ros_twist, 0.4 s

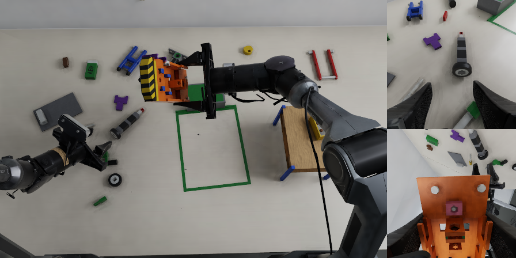R 395 27 215, 10 95 -30, -90 -5 -44, 80. L 338 250 41, 62 -44 -65, -60 -80 -4, 60. Camera 3 3 850, 41 -1 -91, -2 -100 0

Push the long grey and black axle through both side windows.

right_twist: {linear: {x: 0.000, y: 0.000, z: 0.000}, angular: {x: 0.00, y: 0.00, z: 0.00}}
right_gripper: {position: 0.039}
left_twist: {linear: {x: -0.013, y: -0.021, z: -0.006}, angular: {x: -0.06, y: 0.00, z: -0.14}}
left_gripper: {position: 0.060}
